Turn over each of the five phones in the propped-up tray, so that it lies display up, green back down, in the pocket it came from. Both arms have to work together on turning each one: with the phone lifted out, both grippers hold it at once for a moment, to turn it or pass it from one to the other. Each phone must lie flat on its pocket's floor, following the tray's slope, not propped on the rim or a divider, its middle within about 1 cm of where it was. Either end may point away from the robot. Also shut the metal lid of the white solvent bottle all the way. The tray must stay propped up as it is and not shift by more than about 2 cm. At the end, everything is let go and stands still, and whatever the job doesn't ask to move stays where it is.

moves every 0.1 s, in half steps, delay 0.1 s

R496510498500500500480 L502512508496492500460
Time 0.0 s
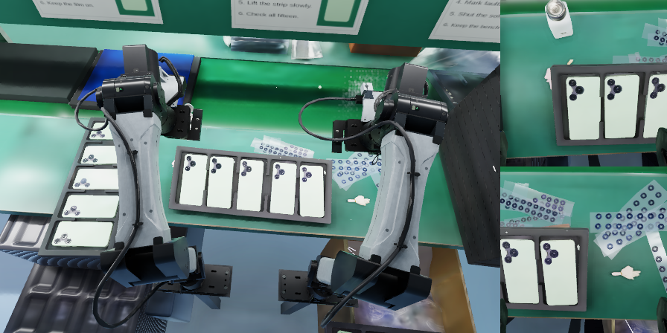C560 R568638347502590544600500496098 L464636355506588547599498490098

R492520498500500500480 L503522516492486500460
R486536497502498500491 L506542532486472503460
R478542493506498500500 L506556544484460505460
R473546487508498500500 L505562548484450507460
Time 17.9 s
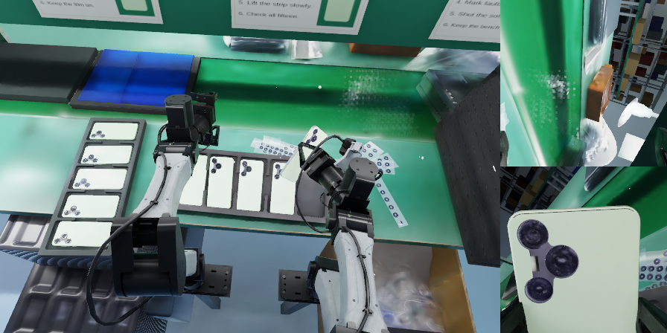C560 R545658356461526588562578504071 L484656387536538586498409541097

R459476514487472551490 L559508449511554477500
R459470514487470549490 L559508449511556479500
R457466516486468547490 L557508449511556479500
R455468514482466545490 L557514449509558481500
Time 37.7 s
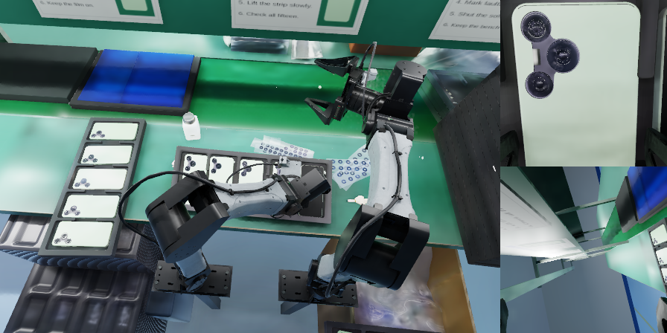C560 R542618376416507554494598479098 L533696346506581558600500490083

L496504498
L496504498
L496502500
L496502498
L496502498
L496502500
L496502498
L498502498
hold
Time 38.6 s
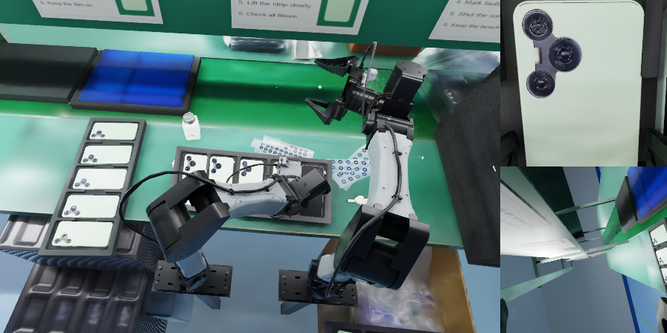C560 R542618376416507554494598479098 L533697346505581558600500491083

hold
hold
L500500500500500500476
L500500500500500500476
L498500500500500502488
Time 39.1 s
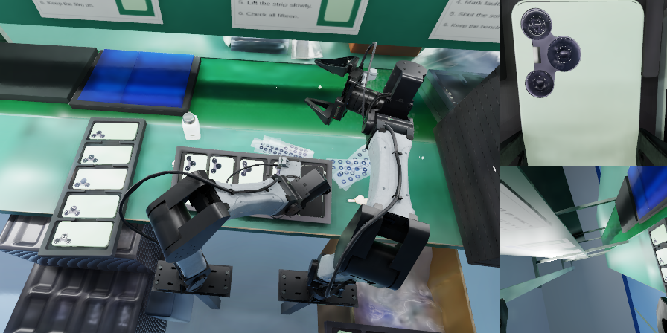C560 R542618376416507554494598479098 L533697346505581558600500491071

L498500500500500502490
L498500500500500502490
L498500500500500502490
L498498502500498500490
L498496504
L498494504502496498490
L500490506504496496490
L498484504504496494490
L498478504506496492490
L498466502507496490490
L498454500509498485490
L502434498513500479490
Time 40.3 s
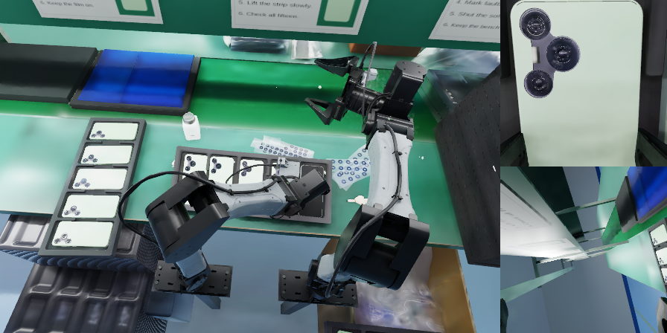C560 R542618376416507554494598479098 L532696345505581559600500492070

L506420498515502475490
L510408495516502471490
L510404493518504469490
L508410496514500461490
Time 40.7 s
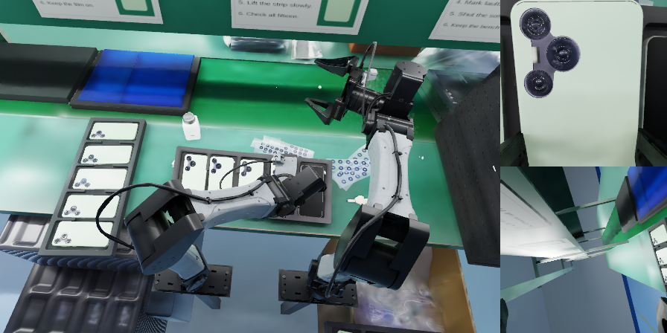C560 R542618376416507554494598479098 L531687345513576563599490492070

L508420498508500454490
L512432499501500446490
L512444499493500444490
L512450497491502444490
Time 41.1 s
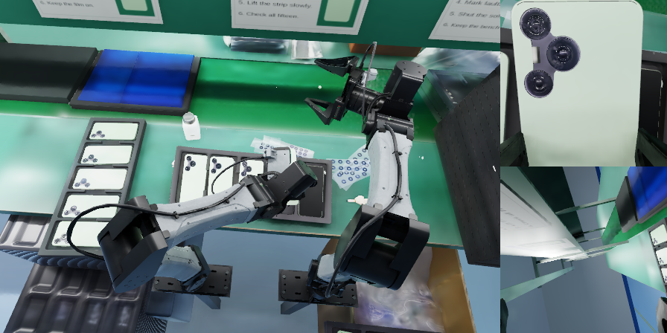C560 R542618376416507554494598479098 L531677345527569567595470493070

L514450497489504441490
L514448495489506441490
L514446495489508439490
L516446495489510439490
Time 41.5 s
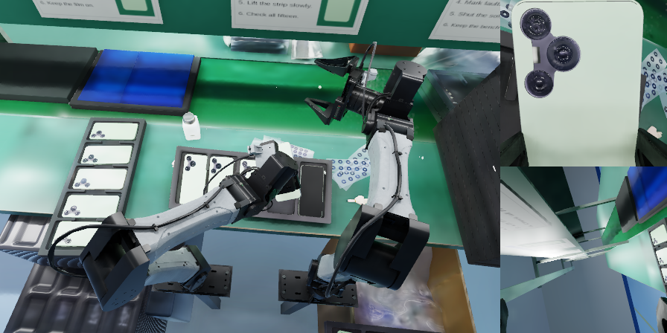C560 R542618376416507554494598479098 L530672347542564565585447498070

L516444493489512439490
L516444493489514441490
L514440493491516440490
R496518500498498502500 L512440495491520438490
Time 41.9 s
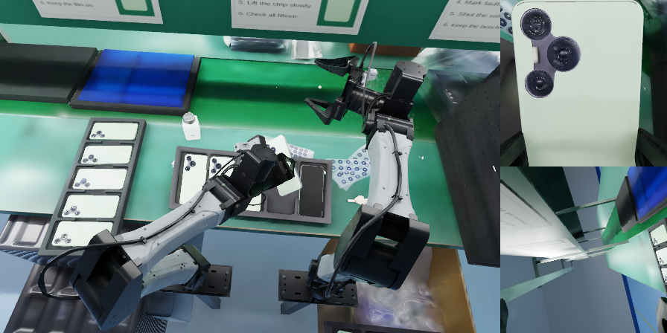C560 R542618376416507554494598479098 L529668349556553563567426503070

R492538500494498502500 L510440495489522439490
R486568499490496505500 L508444494489526445490
R480592497486494505500 L510446491489528448490
R478590495486494505500 L511450487492528456490
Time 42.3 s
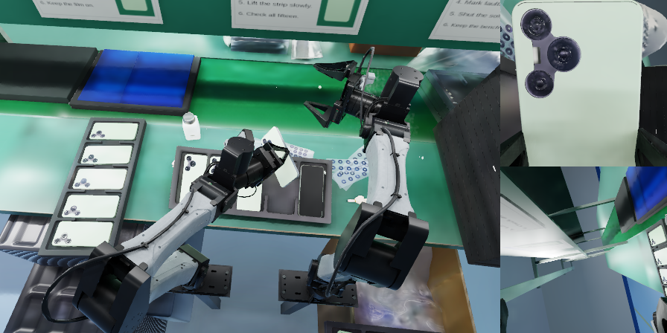C560 R542623377416507554494597478098 L526663354570540560545411507070

R470590494488492503500 L509456489490530460490
R464590492492490502500 L506462494490532462490
R461592490492488502500 L504462498490532462490
R457594488494488502500 L500464496488536465490
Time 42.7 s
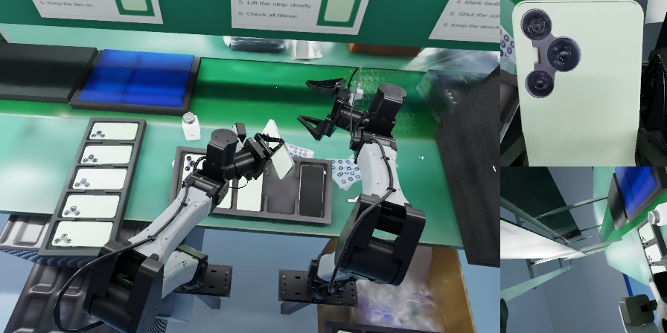C560 R540636377415508551493596474098 L524660357579529554528405510070

R453588486496486500500 L500468494488536467490
R453578484496486500500 L500464494492536468490
R463558488498490500500 L505458488497532474490
R463546486504490500500 L502458492497534476490
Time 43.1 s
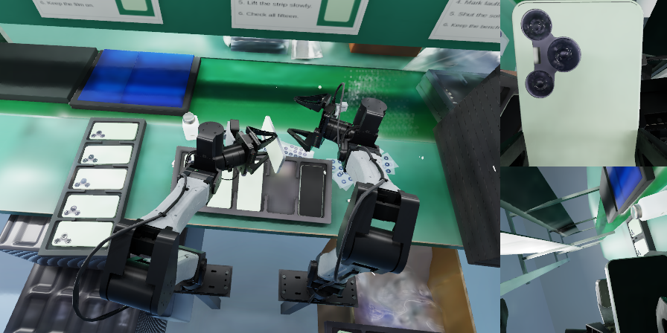C560 R534648376412508547494596473098 L522660361586522546515403517070

R463538484506488500500 L498454500499536476490
R461540484502488500500 L494450506501534476490
R469534484498490500500 L500446498505532480490
R471526484498492500500 L502444492509530481490
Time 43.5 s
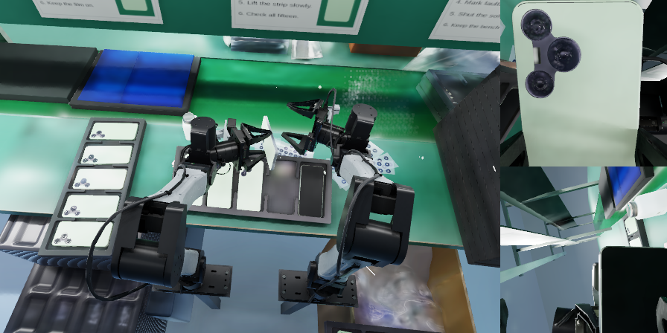C560 R531652375410506544496597478098 L519662364591517537508403524070

R471520484500492500500 L502448494509528483490
R469518486500490500500 L498452498509526485490
R471520486498490500500 L498454500507526488490
R477518487496492500500 L496454500509526487490
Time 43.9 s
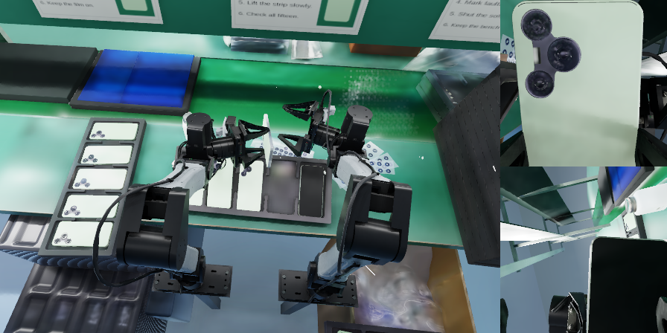C560 R528653375409506542497598479098 L518661365595512530503404527070

R481514487498494500500 L496454498511526489490
R483514487 L500456494512522491490
R483514487 L501458490514518493490
R483514487 L503458490514516493490
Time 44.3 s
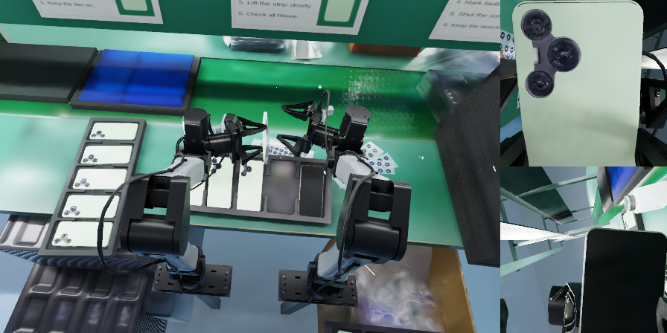C560 R528653375409506541497598478098 L517660366596509525502404528070

R483514487 L504460492514514495490
R487510491 L502462492514512495490
R494506494 L502462492514512495490
R498502496 L502468492512510497490
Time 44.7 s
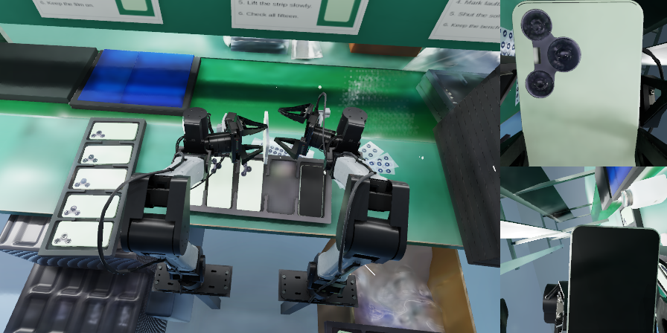C560 R526655373408507539497597477098 L518659366597507523501404527070

L502478492508508498490
L502486494506504500490
L500490496
L500492500
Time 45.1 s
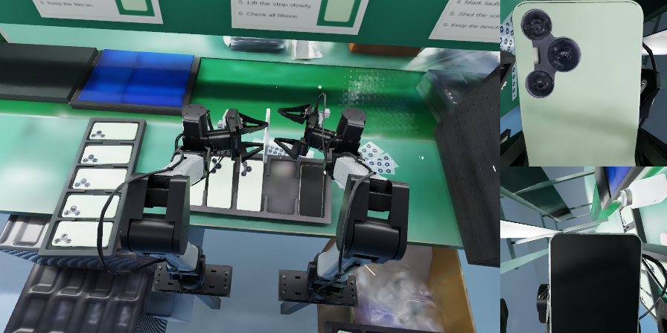C560 R526655373408507539497597477098 L518656365598506519501403524070

L500494500
L500494500
L500496500
hold
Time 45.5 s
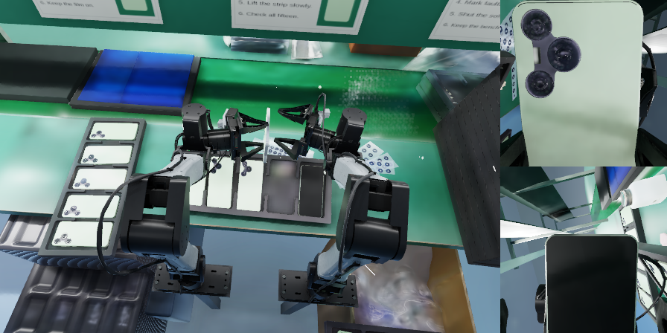C560 R526655373408507539498597478098 L518655365598505519501403523070

hold
hold
hold
R488500493500494502500
R479502489498488502500
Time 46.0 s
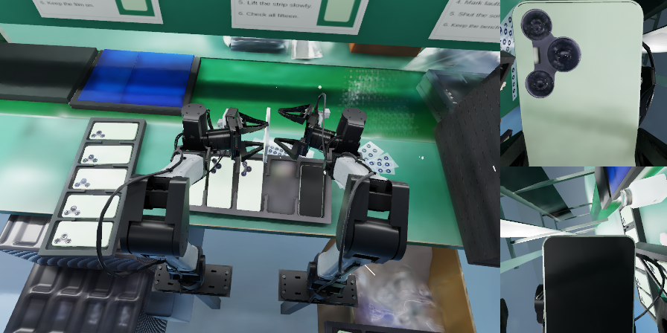C560 R526655373408507539498598478098 L518655365598505519501403522070

R475504485496484504500
R483504491494488504500
R486504495494492502500
R486504495494494502500
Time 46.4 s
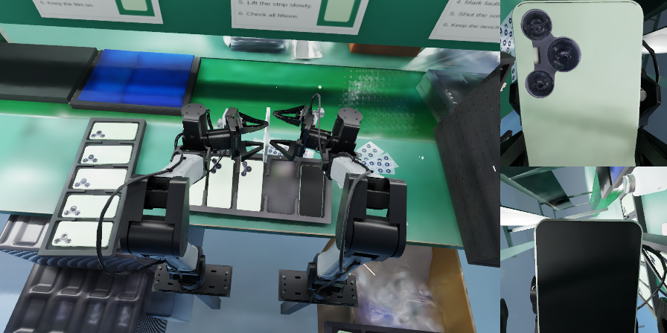C560 R522655371406505533498598479098 L518655365598505520501403522070

R484502495494494502500
R484502497494494502500
R488504499494496502500
R492504500
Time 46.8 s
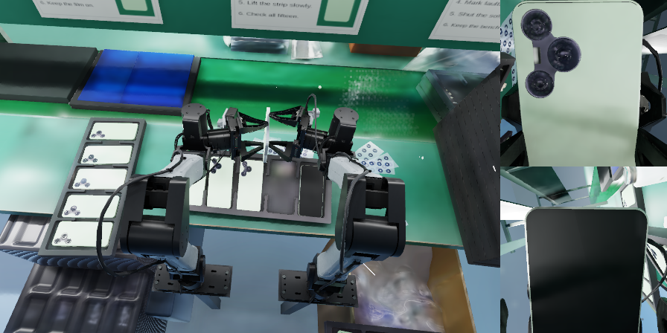C560 R520655370405505529499598479098 L518655365598506520501403522070

R494504500494498500500
R494506500494500500500
R496504502
hold
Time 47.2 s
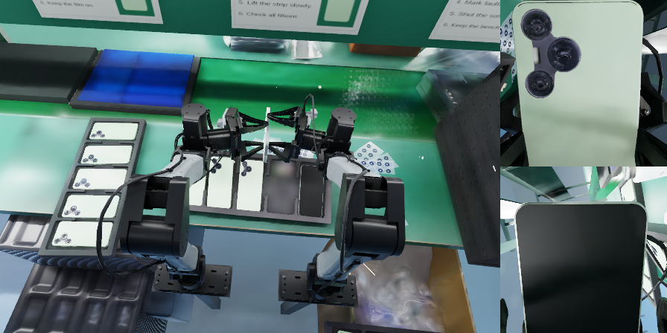C560 R519655369404505528499597477098 L518655365598506520501403522070

R500502504
R500500504
R500500504
R500500504
R502500504
R502500504
R502500504
hold
R500502506
R501502510
R501502510
R500498508
R500492506
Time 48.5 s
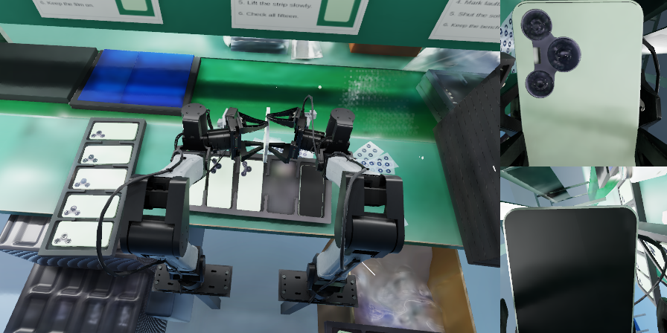C560 R518657370404506528499597476098 L518655365598506520501403522070

R500490506
R500490506
R500492506
R500492506
R500494504
R500496502
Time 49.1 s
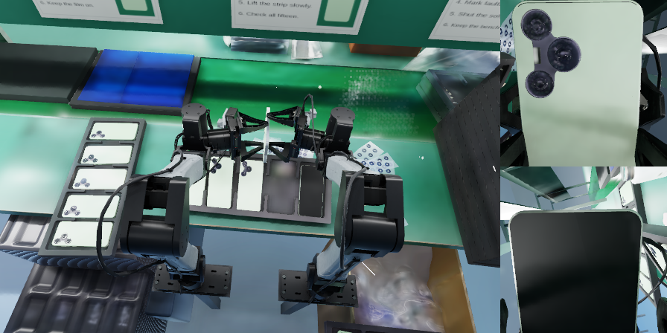C560 R518656370404505528499597477098 L518655365598506520501403522070

hold
hold
hold
R500500500500498500462
R500500500498498500462
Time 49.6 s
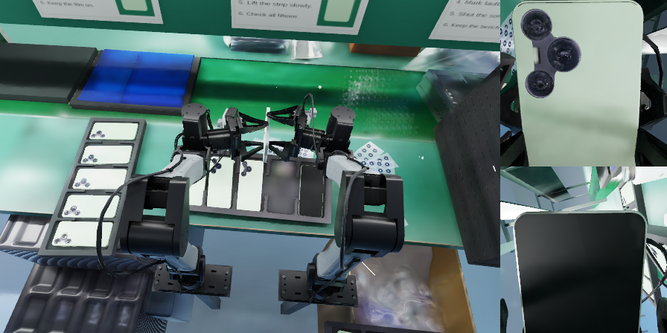C560 R518656371404505528499597477088 L518655365598506520501403522070

R500500500498500500483
R500500498500500500491
R500500498500500500491
R500500498500500500491
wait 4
L500502498500502500528
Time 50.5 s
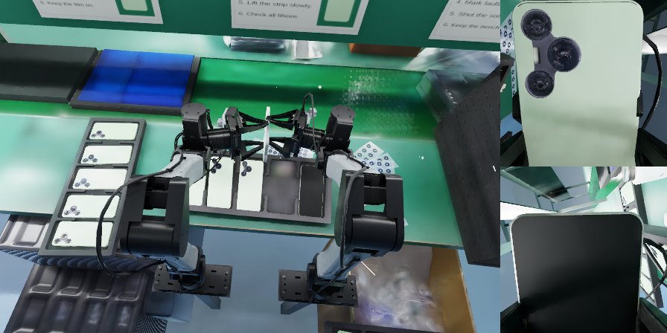C560 R518656371404505528499597477070 L518655366598505520501402522070

L500502498500502500528
L500502498500502500517
hold
hold
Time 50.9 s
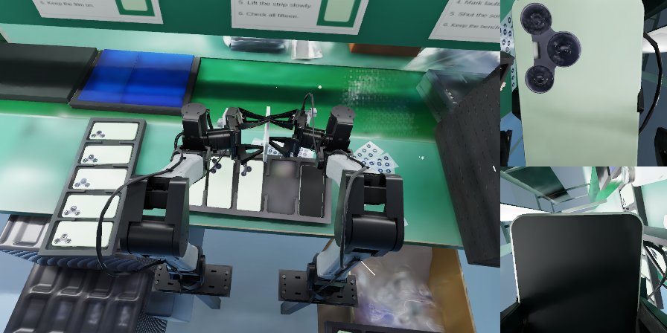C560 R519656371404505529499597477070 L518655365598505519501402522097

hold
R506500500 L485502511500494500500
R512500501500502500490 L471502518500488500500
R514500501502506500490 L445502529500480500500
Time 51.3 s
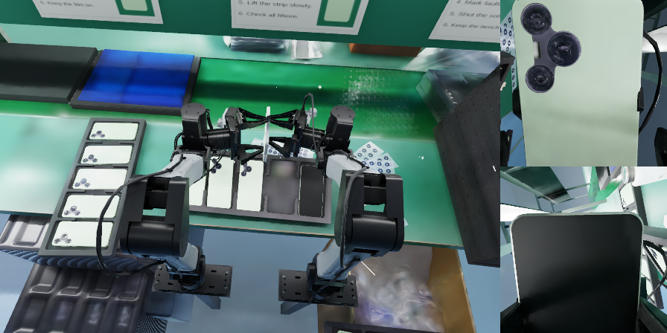C560 R519656371404506528499597476070 L517655366598505520501402522097

R512498499504508498490 L428502536498474500500
R510500499504510496490 L428502534498474500500
R514498497508518492490 L437502527500478500500
R516496495513526487490 L445502523500482500500
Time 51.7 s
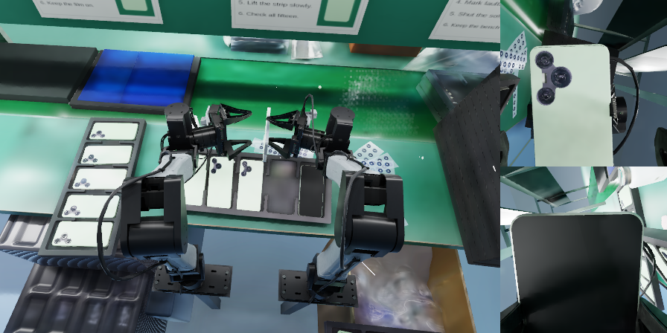C560 R519657371405507531499597475070 L506655371595505532498402522097

R522496491519534481490 L465502516500488500500
R524500491523540475490 L482502509500494500500
R526504491524542469490 L494502504
R530508492526542465490 L494502504
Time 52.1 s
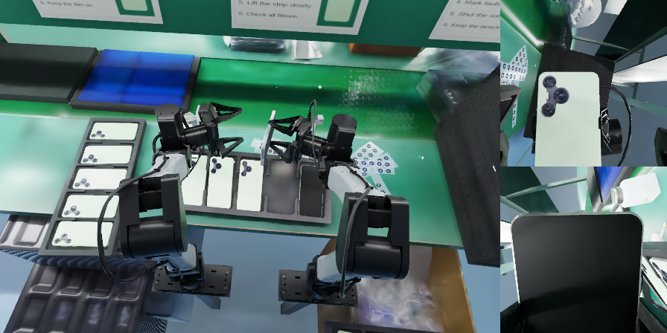C560 R521657368412513546504598479070 L501655373593505537497402522097

R528510491528540460490 L494502504
R527514487526536459490 L494502504
R527518485524534455490 L494502502
R529520484524532453490 L496502502
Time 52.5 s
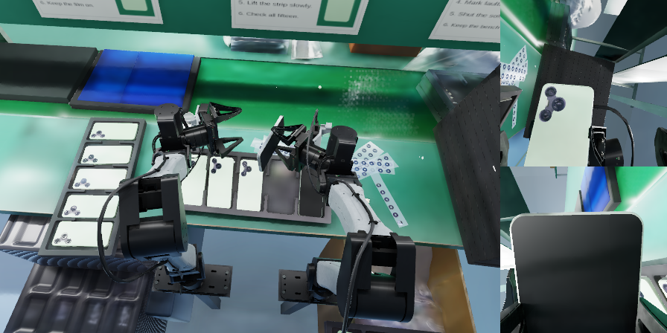C560 R524659365425523562518597485070 L501655373592505538497402522097

R529522484523530451490
R531526482521528449490
R533528480519526447490
R533528480517524445490
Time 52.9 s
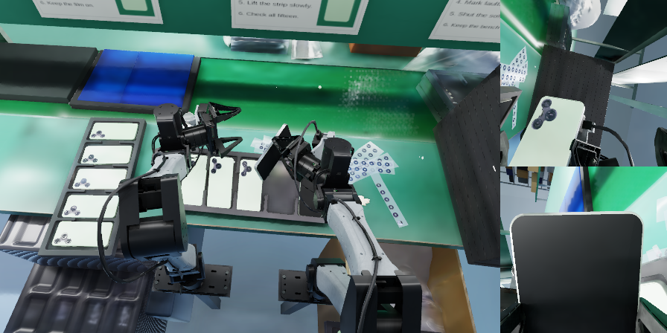C560 R527663360441534573539592489070 L501655373592505538497402522097

R533530482515520443490
R533530484513518441490
R533532484509514441490
R533532484507512440490
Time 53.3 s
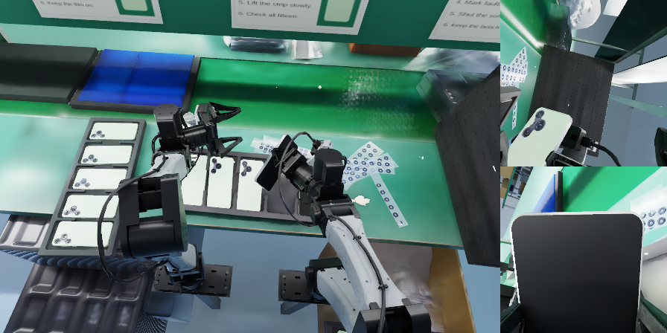C560 R529668355456545578561579489070 L501655373592505538497402521097

R531532486505508440490
R531532488503506440490
R530528490501504442490
R528524493499502442490
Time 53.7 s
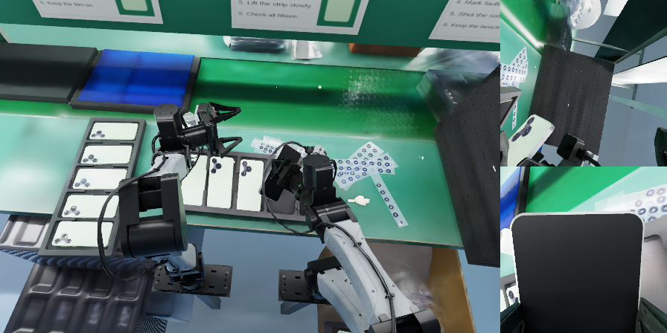C560 R531675351471557577580558488070 L501655373592505538497402522097

R526518497499500444490
R524514503497498444490
R521504509497496444490
R517496513497494446490
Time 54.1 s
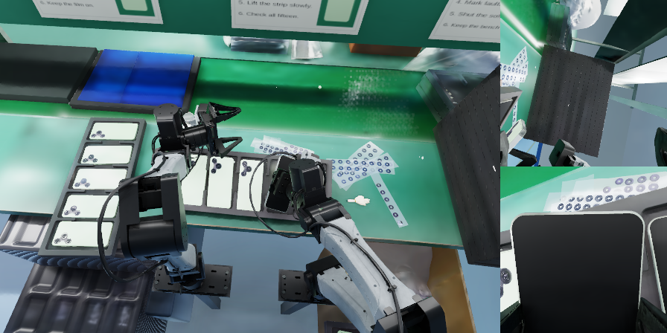C560 R533683347486569571594532488070 L501655373592505538497402522097

R515500515498496458490
R515506515498498468490
R513502515499502480490
R507498518499502486490
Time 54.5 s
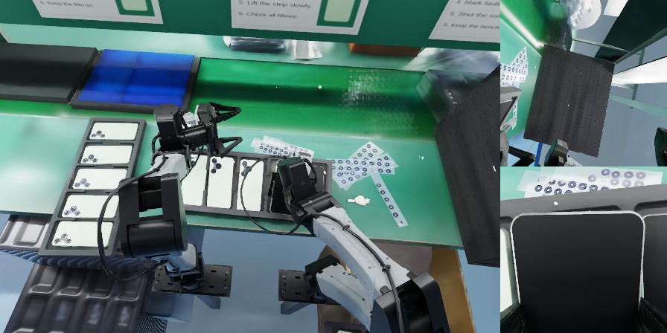C560 R534687347497575566599512490070 L501655373592505538497402522097

R501496522497502490490
R499494524498502492490
R497492522500500492490
R497492522500500492490
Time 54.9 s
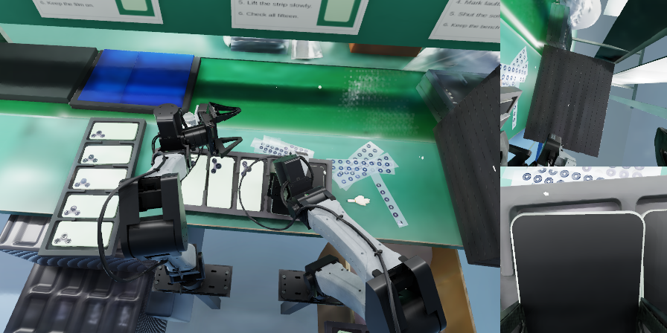C560 R535690348501578562599508490070 L501655373592505538497402522097

R497494522500502494490
R497496522500502494490
R499490520
R499484518
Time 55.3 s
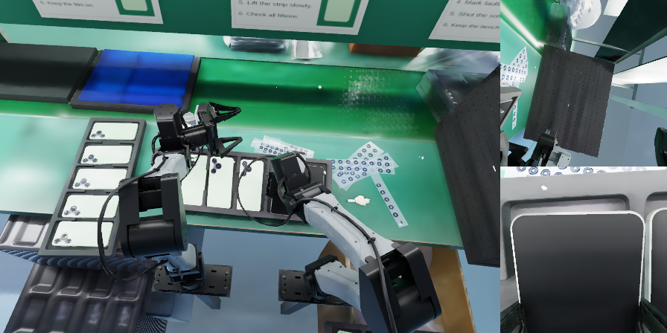C560 R534692349502581559599505490070 L501655373592505538497402522097

R501482518506502498490
R501482516506502498490
R501482516506502498490
R501480516506502498490
R501484514
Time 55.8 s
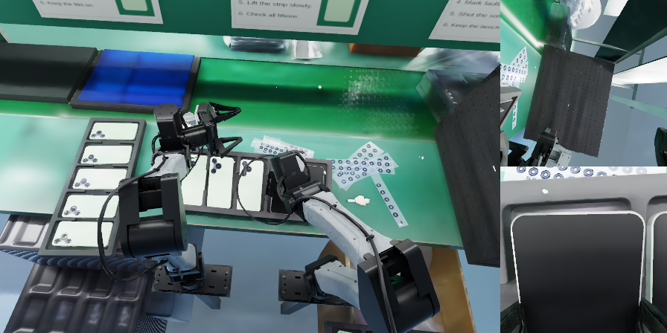C560 R534692350503580560599505490070 L501655373592505538497402522097

R502492508
hold
hold
hold
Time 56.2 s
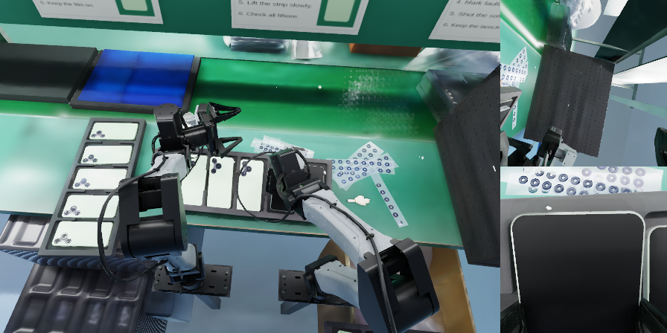C560 R534690351504579561599504489070 L501655373592505538497402522097

hold
R496506498494496498490
R494512498488494499490
R494512498490494499490
R492512498492496500490
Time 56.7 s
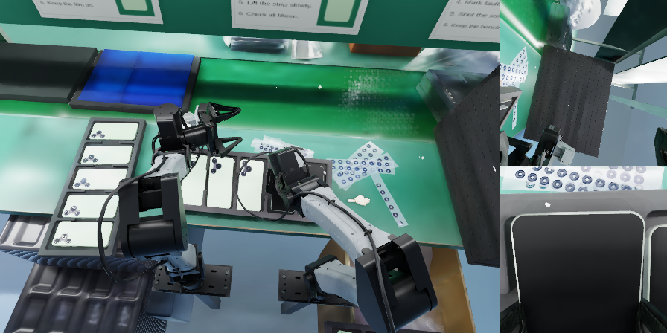C560 R534691351505581558600501490070 L501655373592505538497402522097

R494514496492496502490
R496516496492498502490
R496516496492498502490
R494514496494498500490
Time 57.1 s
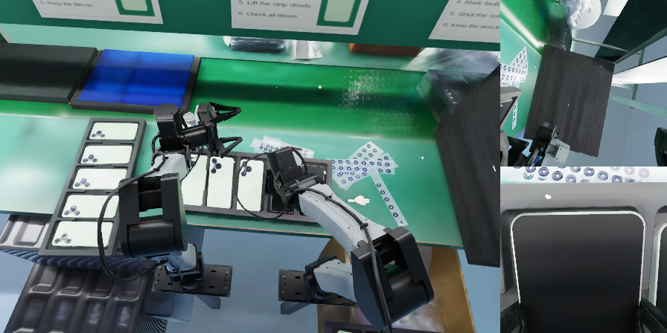C560 R534693351505583556600500491070 L501655373592505538497402522097

R494512496494498502490
R496506498
R496504498
R496502498
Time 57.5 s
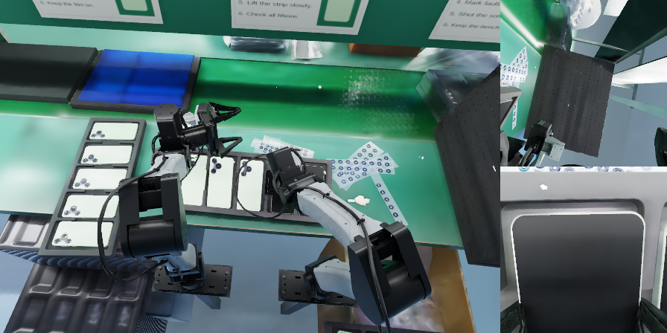C560 R534695351506584554600499491070 L501655373592505538497402522097

R496504496
R496502496
R496504496
R496502498
R498502498
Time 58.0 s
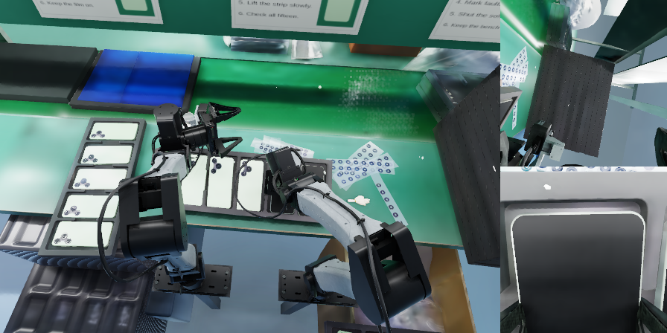C560 R533695351505584554600500492070 L501655373592505538497402522097

hold
hold
hold
hold
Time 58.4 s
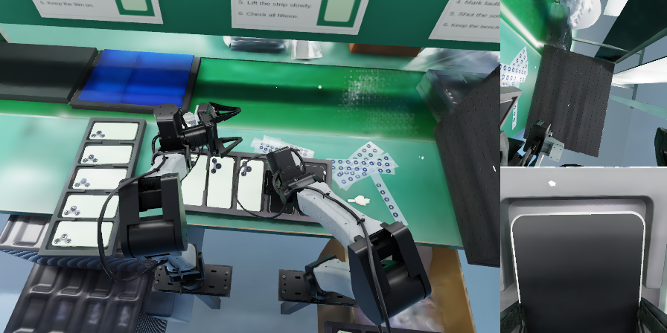C560 R533695351504584553600500492070 L501655373592505538497402522097

R502500500500500498514
R502500500500500498512
R502500500500500498507
R502504496
